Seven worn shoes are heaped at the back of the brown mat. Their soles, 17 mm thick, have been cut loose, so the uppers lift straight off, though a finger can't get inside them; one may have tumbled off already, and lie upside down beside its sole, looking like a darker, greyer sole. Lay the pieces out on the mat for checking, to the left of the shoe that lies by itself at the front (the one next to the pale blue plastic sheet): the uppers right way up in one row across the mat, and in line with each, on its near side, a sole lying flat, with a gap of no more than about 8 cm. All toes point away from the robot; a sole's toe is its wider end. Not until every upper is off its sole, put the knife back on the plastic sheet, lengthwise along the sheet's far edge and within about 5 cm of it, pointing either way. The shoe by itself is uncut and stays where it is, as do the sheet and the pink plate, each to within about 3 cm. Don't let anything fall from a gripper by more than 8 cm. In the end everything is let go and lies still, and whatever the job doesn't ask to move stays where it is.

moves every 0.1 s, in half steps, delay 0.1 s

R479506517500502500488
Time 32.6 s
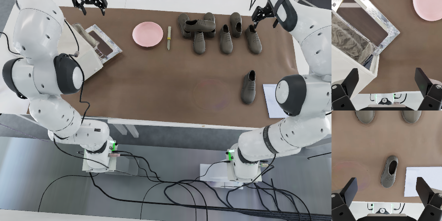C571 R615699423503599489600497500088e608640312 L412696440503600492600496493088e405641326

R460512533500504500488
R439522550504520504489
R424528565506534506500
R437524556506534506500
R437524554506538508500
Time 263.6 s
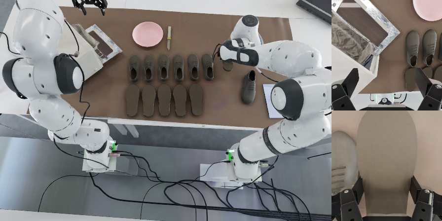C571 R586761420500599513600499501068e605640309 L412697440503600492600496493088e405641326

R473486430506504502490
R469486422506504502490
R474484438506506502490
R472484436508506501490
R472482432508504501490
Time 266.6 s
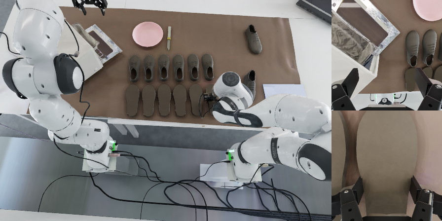C571 R566775360502599513600497505068e612639273 L412697440503600492600496493088e405641326

R487506519502508506490
R487500519502508506490
R487498521502508506490
R487498521502508506490
R487498521502508506490
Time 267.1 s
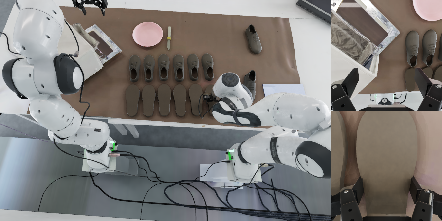C571 R566776360501599513600498505068e611638274 L412697440503600492600496493088e405641326

R487498517502508504490
R489498513500506504490
R489496509
R492494506
R494496504
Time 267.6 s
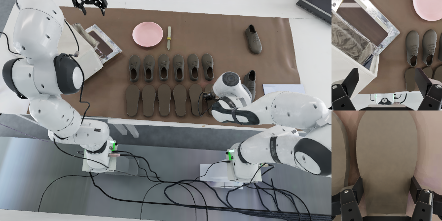C571 R564776362500599514600500501068e610638276 L412697440503600492600496493088e405641326

hold
hold
hold
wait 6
R502498498500498498514
R500498498500498498510
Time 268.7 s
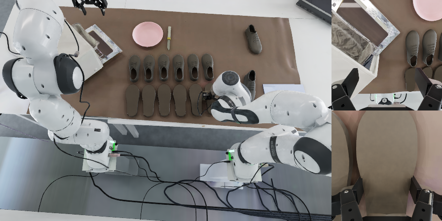C571 R564776363500599513600500501068e610638276 L412697440503600492600496493088e405641326

R500498500502498500510
R500496500502500500505
R502492500
R502486500
R517452521
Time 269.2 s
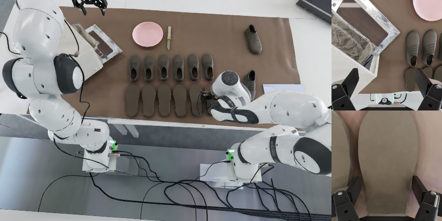C571 R564776363500599513600500501077e610638275 L412697440503600492600496493088e405641326

R531418540
R546418559500514500500
R559432570500528500500
R561458570500540500500
R558480566498548500500
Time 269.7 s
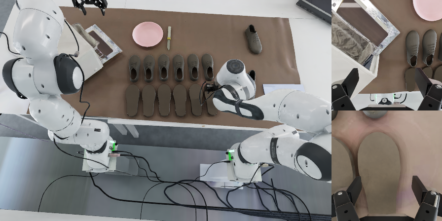C571 R570763372501599513600500490077e611639272 L412697440503600492600496493088e405641326

R554492565496554500500
R548498565494558500500
R547502569492558499500
R547504571492558499500
R547506573492558499500
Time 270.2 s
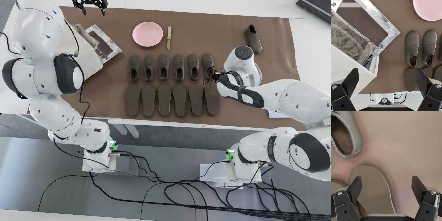C571 R579760383503599511590502457077e608638277 L412697440503600492600496493088e405641326

R547508573494558498500
R549510571494558498500
R549510571494558498500
R551510571494558498500
R551510573494558498500
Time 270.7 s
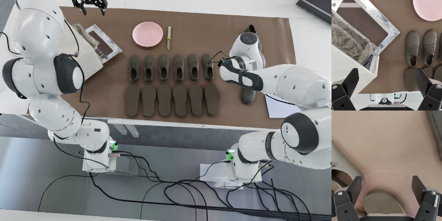C571 R586759395503600506569502427077e605637288 L412697440503600492600496493088e405641326

R551510573494558498500
R553510573496558498500
R555512573496558498500
R557512573496558498500
R557512573496558498500
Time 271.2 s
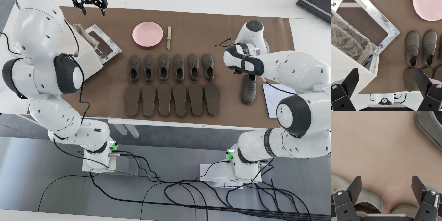C571 R593758406503600503538502408077e605638299 L412697440503600492600496493088e405641326

R559512572496558498500
R559512572496558500500
R559512572496558500500
R559514572496560500500
R557514573496560500500
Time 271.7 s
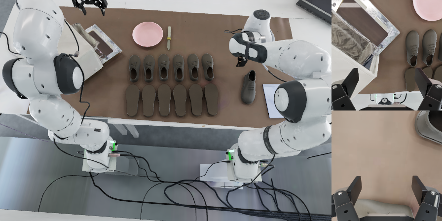C571 R601757418502600502503502400077e606640310 L412697440503600492600496493088e405641326

R557514573496560502500
R555516573496560502500
R555516573496560504500
R555516573498560504500
R555516573498560504500
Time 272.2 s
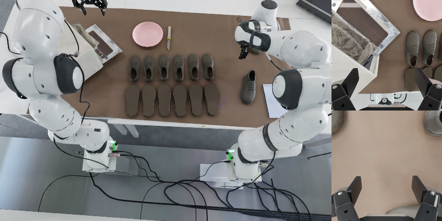C571 R609756430500600501467501405077e608643320 L412697440503600492600496493088e405641326

R555516571498560502500
R555516571498560502500
R555516571498560502500
R555516573498562504500
R557516573500562502500
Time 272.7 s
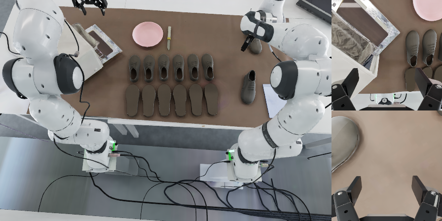C571 R617755442498600503436501423077e610647329 L412697440503600492600496493088e405641326

R557518573500560502500
R557518573500560502500
R557520573500560502500
R559520572500560502500
R559520572500560500500
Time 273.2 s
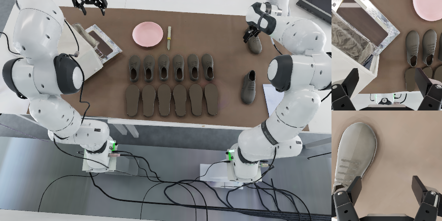C571 R625754454497600506413500452077e612653337 L412697440503600492600496493088e405641326

R557522571500560500500
R545522553498544498500
R541526549498530498500
R537526544498520498500
R537526542498514498500e489546547
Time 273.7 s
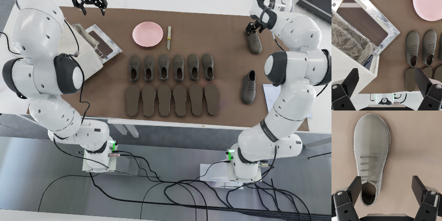C571 R631754464497600507403499474077e613659344 L412697440503600492600496493088e405641326

R536528538498512498500e487544545
R534526534498510496500
R528526530498504494500
R526524526498504494500
R528524524498504494500
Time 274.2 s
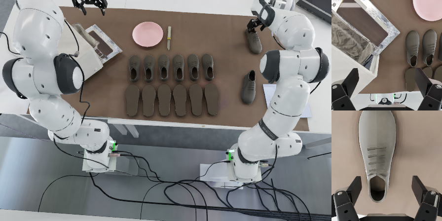C571 R634755469497600508402498479077e612663349 L412697440503600492600496493088e405641326

R529524522498506496500
R529524518498506496500
R525522514498504496500e488528525
R523522511498504496500e487524521
R520520507498502494500
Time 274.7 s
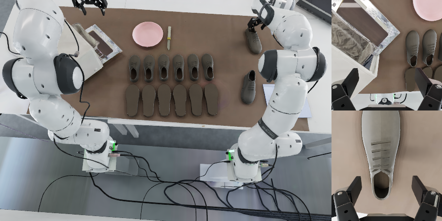C571 R636756471496600508402498481077e612666351 L412697440503600492600496493088e405641326

R518520505498500494500
R518520503
R520520503
R516518503
R510514503
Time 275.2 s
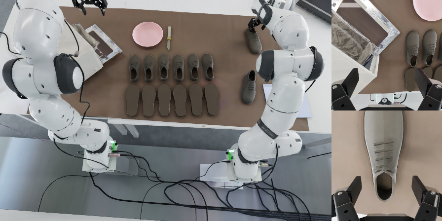C571 R637758471498600507402499482077e611667352 L412697440503600492600496493088e405641326

R504506504
hold
hold
R500496498
R500498496
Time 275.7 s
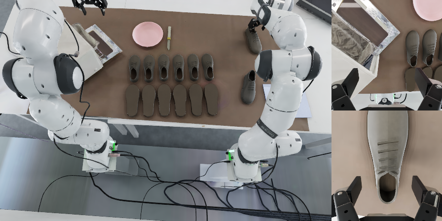C571 R638759472499600507402500481077e611669353 L412697440503600492600496493088e405641326

R500498496
R498498496
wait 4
R500518496
R500534496
R500546496
R500552500
R500550504
R500544504e485514511
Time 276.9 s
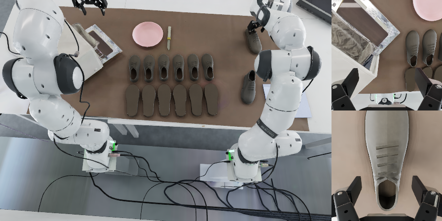C571 R638764471499600505402500481077e611670354 L412697440503600492600496493088e405641326

R498536504e483512509
R502532504
R502530504
R504532504
R506528502
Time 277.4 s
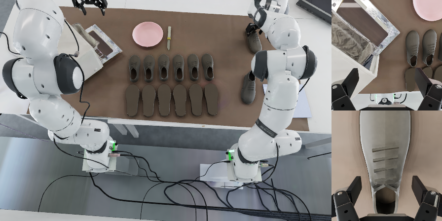C571 R637768472498600505402499481077e609671355 L412697440503600492600496493088e405641326

R506522502
R504516502
R504512502
R504512502
R504510500
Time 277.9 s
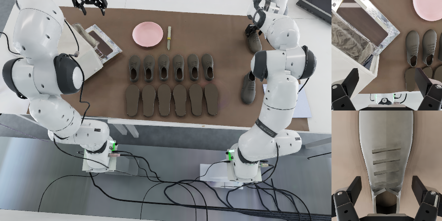C571 R638770472498600506402499481077e609672356 L412697440503600492600496493088e405641326

R502508500
Re490502503
hold
hold
hold
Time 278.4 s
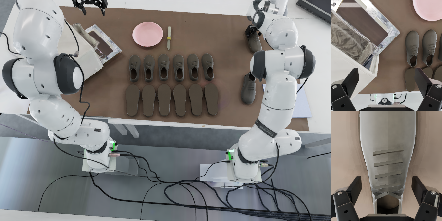C571 R638771472499600507402500481077e608672356 L412697440503600492600496493088e405641326

hold
hold
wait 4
R500498500500500500460
R500498500500500500460
R500498500500500500460
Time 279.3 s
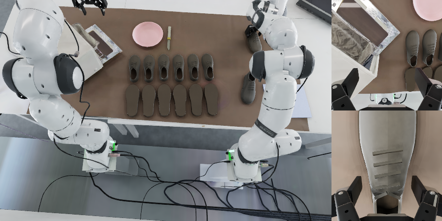C571 R638771472499600507402500481060e608672356 L412697440503600492600496493088e405641326

R500498500500500500460
R500498500500500500460
R500498500500500500460
R500450500500500500460e490490493
R500402500e489478485
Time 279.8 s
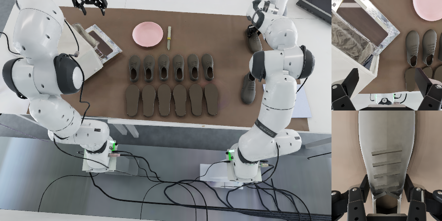C571 R638770472499600507402500481053e607672356 L412697440503600492600496493088e405641326

R498406500
R492426501
R492460499
R496484496
R498494496
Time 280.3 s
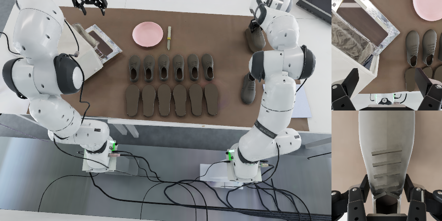C571 R638759472499600508402501481053e606669354 L412697440503600492600496493088e405641326

R498494496
R498494498
R498492500
R498492500
R500494500
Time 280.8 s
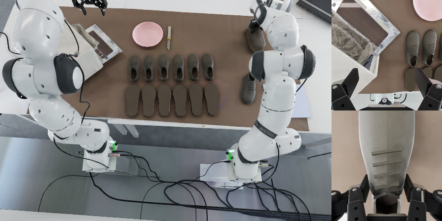C571 R638759472499600507402500481053e606669354 L412697440503600492600496493088e405641326

R500496500
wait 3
R498498498
R498498496500498500490
R487498485500480500490
R476500473500464500490
R467500460500450500490
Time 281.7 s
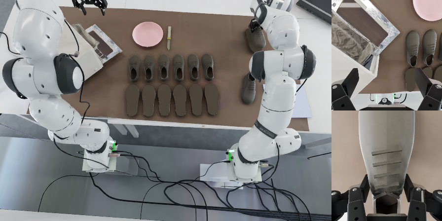C571 R637758472498600507403500475053e606668353 L412697440503600492600496493088e405641326

R463502450498444500490
R462502444500442500490
R464504444500442498490
R468504442502440496490
R470506442502440494490
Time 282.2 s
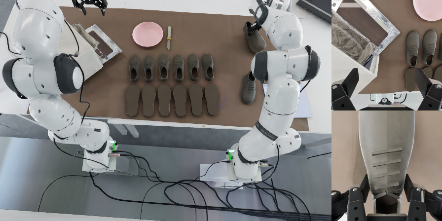C571 R630757465493600505417497444053e605663349 L412697440503600492600496493088e405641326

R470506442504440494490
R470506442504440494490
R470506442503438492490
R470504444501438492490
R470504444501438492490
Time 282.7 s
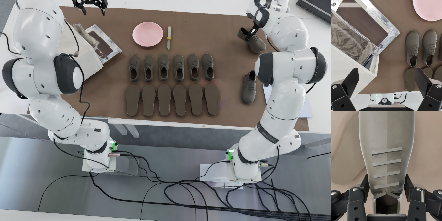C571 R623758457491600503443497418053e605658343 L412697440503600492600496493088e405641326

R470504446504440494490
R472504446504440494490
R474504446504438494490
R474504446503438492490
R474504446503438492490
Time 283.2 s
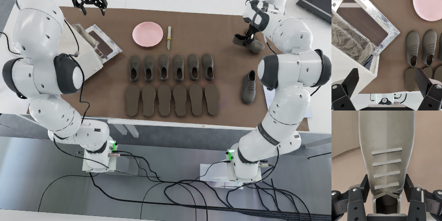C571 R617758449490599500476497403053e605653338 L412697440503600492600496493088e405641326

R472504446506438494490
R473504448506438494490
R475504448506438494490
R475502448505440492490
R475502448505440492490
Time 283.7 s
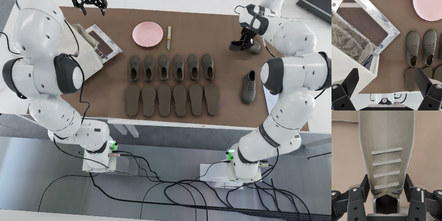C571 R610758442489599497513499401053e605650332 L412697440503600492600496493088e405641326

R475502448506438494490
R475504448504438494490
R475504448506438494490
R475504448505438492490
R475502450505438492490
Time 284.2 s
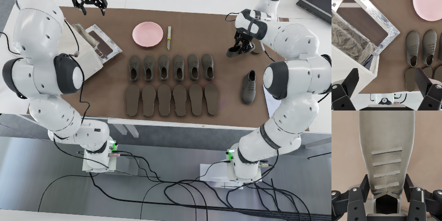C571 R604758434490599494547500412053e605647327 L412697440503600492600496493088e405641326

R475502450506438494490
R475502450506438494490
R477502449506438494490
R479502449506438494490
R477502451508438494490
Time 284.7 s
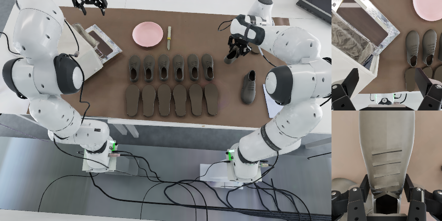C571 R597758426492599491576501435053e604644322 L412697440503600492600496493088e405641326

R477502451508438494490
R477502451508438494490
R477504451508438494490
R477506451508438494490
R477508451508436494490
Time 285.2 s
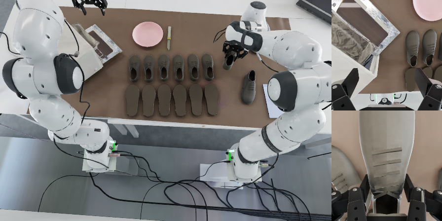C571 R591758419494599490594502466053e604642317 L412697440503600492600496493088e405641326

R477520451506436494490
R477530453506436494490
R488546465508454494490
R499554478508470494490
R507552488508482494490
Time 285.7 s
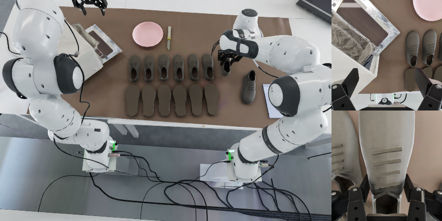C571 R585763412497599490600503495053e603641315 L412697440503600492600496493088e405641326

R510548493506486494490
R508542499506488494490
R508538501504490494490
R506536504504490494490
R506534504504492494490
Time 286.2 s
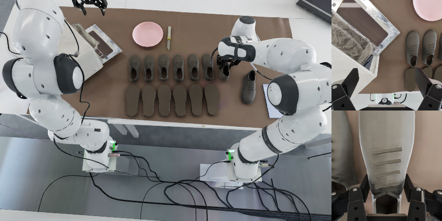C571 R586769411497599490600502497053e603642316 L412697440503600492600496493088e405641326

R504532504506492494490
R504532504506492496490
R504528502506490496490
R504522502504490496490
R504516502504492496490
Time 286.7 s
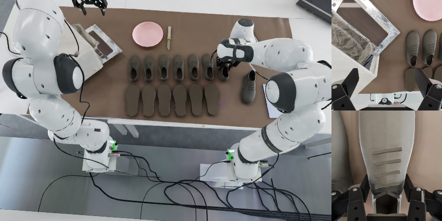C571 R586773411498600490600502498053e602643318 L412697440503600492600496493088e405641326

R502512502504492496490
R502510504506492496490
R502510504506492496490
R504510502504494496490
R504508500502496496490
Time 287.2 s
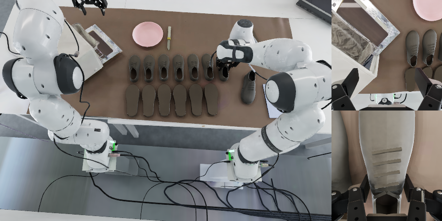C571 R586774411499600492600501500053e602643318 L412697440503600492600496493088e405641326

R504504500
hold
hold
hold
hold
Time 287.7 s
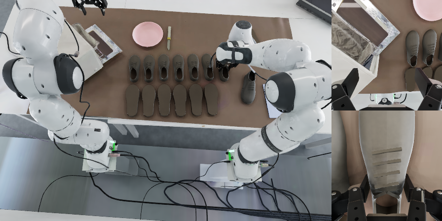C571 R586774411500600492600500502053e602643318 L412697440503600492600496493088e405641326

R502498500500502500533
R502498500500502500533
R500498500500502500533
R500498500500500500525
R502466502500504500513
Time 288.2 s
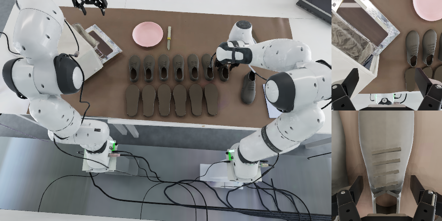C571 R587774411500600492600500502085e602643318 L412697440503600492600496493088e405641326

R502434504500508500500
R513422515498524500500
R521422523496538500500
R530442530496550500500
R534462536494554500500
